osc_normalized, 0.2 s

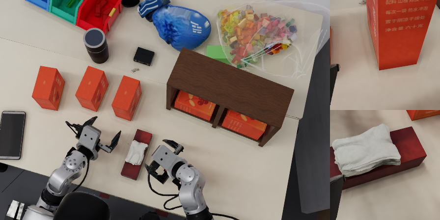R 286 -77 96, 34 73 -59, 93 -36 9, 82. L 324 91 75, 91 -23 -34, -24 -97 1, 82. Camera 42 -174 1392, 28 8 -96, 30 -95 0

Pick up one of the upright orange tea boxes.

[-0.021, 0.053, -0.008, -0.027, 0.022, 0.115, -1.00, 0.012, -0.023, 0.004, 0.013, -0.002, 0.055, -1.00]
